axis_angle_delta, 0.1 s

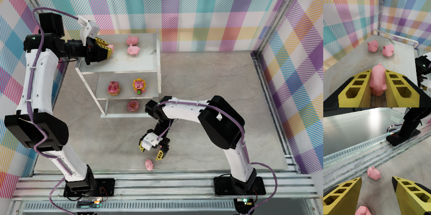R 123 56 66, -69 43 -58, 51 86 2, 62. L 427 195 359, 39 -83 -39, -88 -46 10, 21. Camera -107 1 854, 50 1 -87, -1 -100 -1

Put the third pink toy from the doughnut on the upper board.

right position: -0.5 -0.4 -0.5; rotation: -0.93 0.28 0.24 2.1; gripper: 6.3
left position: 0.3 -1.9 0.9; rotation: -0.22 -0.45 -0.86 12.5; gripper: 1.8
